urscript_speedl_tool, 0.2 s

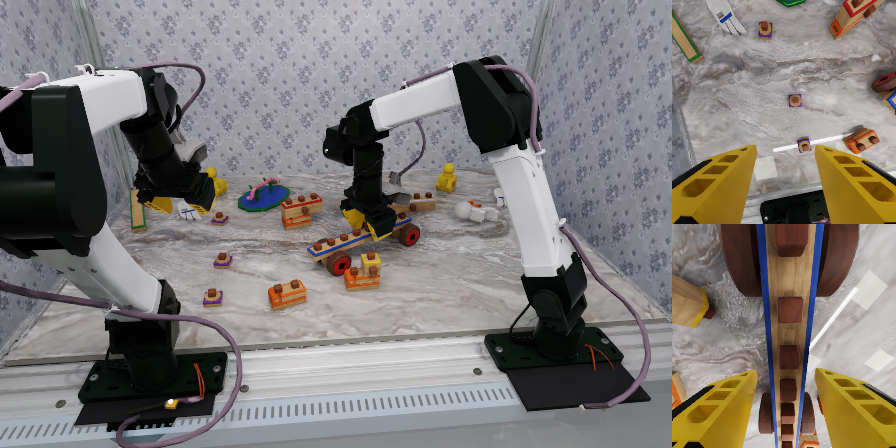R 68 453 758, 4 100 3, 56 0 -83, 58. L -269 343 655, 5 93 38, 99 0 -12, 58. Camera 510, 0 50 87, 100 0 0

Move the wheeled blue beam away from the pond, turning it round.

speedl(in_tool([-0.004, -0.004, 0.002, 0.02, -0.01, 0.02]), a=5) # right
rq_move(97) # right
speedl(in_tool([0.000, 0.000, 0.000, 0.00, 0.00, 0.00]), a=5) # left
rq_move(96) # left
